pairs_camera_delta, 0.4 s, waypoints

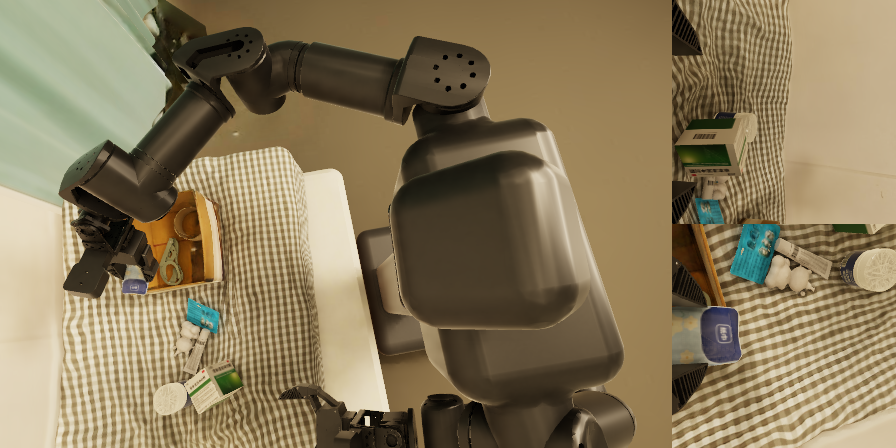R -429 108 779, -17 57 80, -98 -15 -10, 45. L -122 390 706, -97 7 24, -2 -98 22, 94. Camera 953, 0 -22 -97

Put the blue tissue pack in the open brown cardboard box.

R: position x=-4 y=-103 z=+42 rotation rx=+4.3 ry=-1.7 rz=-9.8 grip=-14
